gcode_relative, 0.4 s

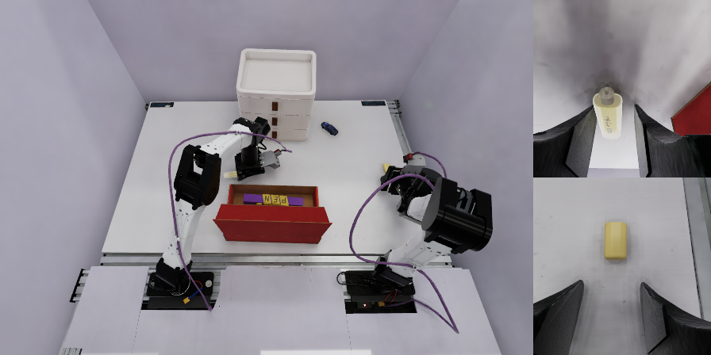R 360 -425 24, 90 -3 -44, -6 -100 -5, 56. L 392 137 12, -2 6 -100, -99 -17 1, 37. Camera -117 27 853, 51 1 -86, 0 -100 -2

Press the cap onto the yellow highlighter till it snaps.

T1 G91 G1 X17.3 Y-3.0 Z-10.5 A-0.3 B-0.1 C0.4 S57.0
T2 G91 G1 X-0.6 Y1.4 Z0.7 A0.0 B0.0 C0.0 S37.8
